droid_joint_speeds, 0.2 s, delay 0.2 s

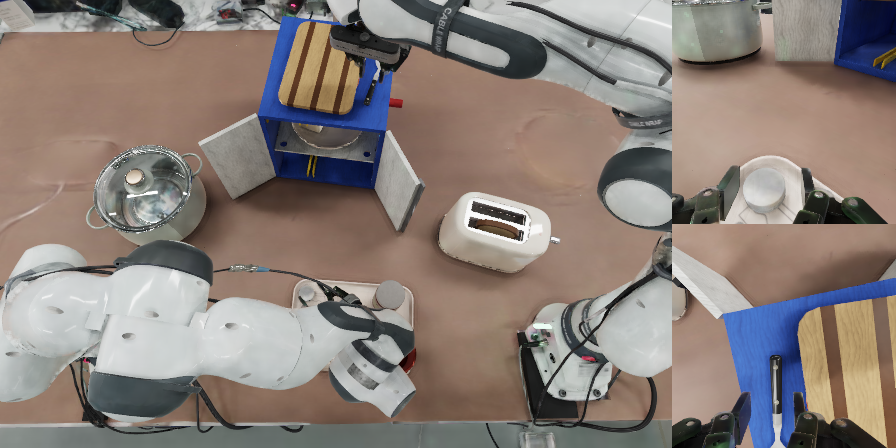R joints 35 24 11 -72 -4 95 -114, 496 -53 365, 0 0 -100, 33 95 0, 36. L joints -96 45 -5 -104 39 92 -159, 97 86 36, 70 55 -46, 61 -79 -2, 51. Camera -89 23 1036, 35 0 -94, -1 -100 0

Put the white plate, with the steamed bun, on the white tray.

[0.00, 0.00, 0.00, 0.00, 0.00, 0.00, 0.00, 0.58, 0.04, -0.19, 0.06, -0.28, 0.34, 0.15, 0.64, 0.41]
